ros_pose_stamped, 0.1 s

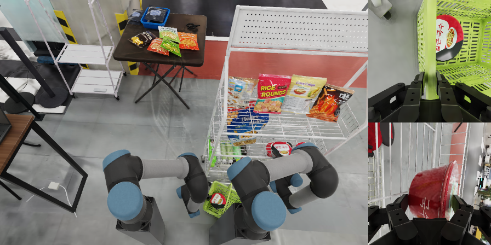R 536 -624 452, 85 10 -52, 52 6 85, 69. L 256 -134 188, -15 -35 -93, -36 -85 38, 17. Camera -165 48 1849, 56 2 -83, 6 -100 2
right_pose: {position: {x: 0.5362, y: -0.6239, z: 0.4516}, orientation: {x: 0.580, y: 0.652, z: 0.364, w: 0.324}}
right_gripper: {position: 0.0687}
left_pose: {position: {x: 0.2564, y: -0.1345, z: 0.1884}, orientation: {x: 0.962, y: -0.193, z: -0.038, w: 0.187}}
left_gripper: {position: 0.0167}

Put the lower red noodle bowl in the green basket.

right_pose: {position: {x: 0.5235, y: -0.6278, z: 0.4597}, orientation: {x: 0.567, y: 0.666, z: 0.367, w: 0.317}}
right_gripper: {position: 0.0285}
left_pose: {position: {x: 0.2564, y: -0.1345, z: 0.1885}, orientation: {x: 0.962, y: -0.194, z: -0.038, w: 0.188}}
left_gripper: {position: 0.0002}
